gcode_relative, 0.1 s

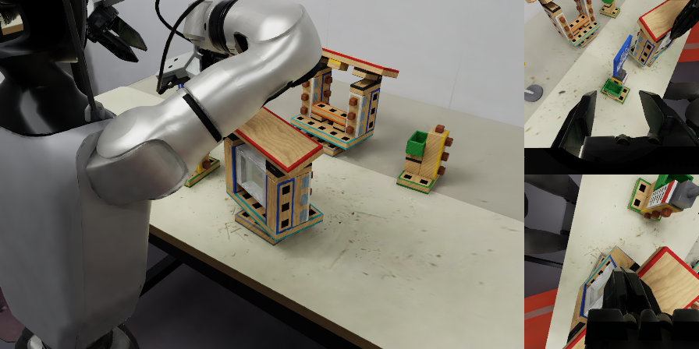R 253 -10 183, 12 17 -98, 92 34 17, 0. L 288 199 251, 40 -64 -65, -86 -51 -3, 49. Camera -253 -467 541, 67 49 -55, 59 -81 0

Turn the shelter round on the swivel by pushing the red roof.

T1 G91 G1 X14.6 Y0.4 Z-0.1 A0.1 B-0.4 C0.1 S0.0
T2 G91 G1 X0.0 Y0.0 Z0.0 A0.0 B0.0 C0.0 S49.5
